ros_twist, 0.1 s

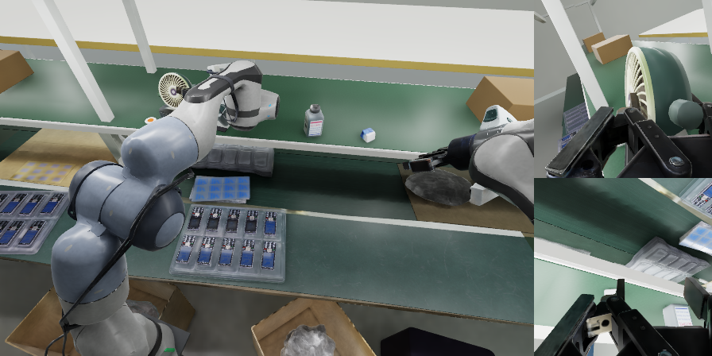R 585 -218 526, 44 46 -77, -72 70 0, 60. L 658 534 555, 5 100 -4, 95 -6 -29, 45. Camera 3 9 987, 63 21 -75, 33 -94 2

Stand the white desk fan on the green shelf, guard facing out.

right_twist: {linear: {x: 0.000, y: 0.000, z: 0.000}, angular: {x: 0.00, y: 0.00, z: 0.00}}
right_gripper: {position: 0.060}
left_twist: {linear: {x: 0.000, y: 0.000, z: 0.000}, angular: {x: 0.00, y: 0.00, z: 0.00}}
left_gripper: {position: 0.013}
